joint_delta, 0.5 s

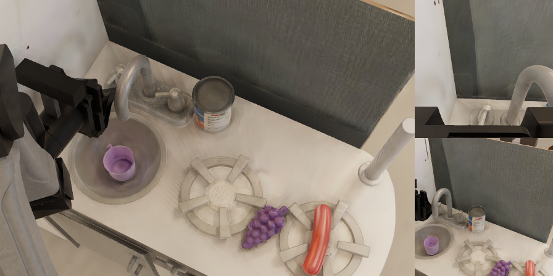R joints 45 140 36 84 43 10, 362 209 66, 97 2 -24, 3 -100 5, 34. Camera 76 -126 883, 33 17 -93, 46 -89 0

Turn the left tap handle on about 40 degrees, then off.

R489532532505488486499
